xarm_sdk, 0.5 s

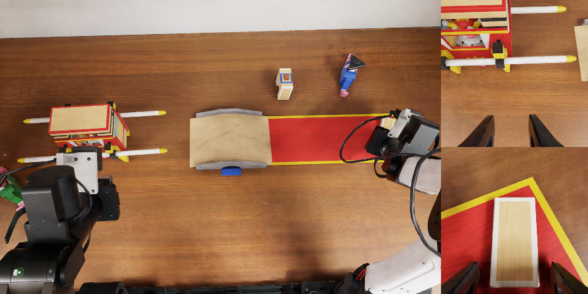R 387 -426 16, 63 -28 -72, -41 -91 0, 53. L 234 254 199, 67 1 -75, 2 -100 0, 26. Camera 66 30 793, 36 -1 -93, -3 -100 0
right.set_servo_cartesian([386.6, -426.4, 16.5, -179.9, -43.8, -24.3])
right.set_gripper_position(485)
left.set_servo_cartesian([233.7, 253.6, 198.7, 179.9, -41.8, 1.2])
left.set_gripper_position(241)

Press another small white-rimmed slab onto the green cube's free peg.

right.set_servo_cartesian([395.2, -430.6, 23.4, -178.5, -45.2, -25.4])
right.set_gripper_position(484)
left.set_servo_cartesian([233.6, 253.6, 198.8, 179.9, -41.8, 1.2])
left.set_gripper_position(248)
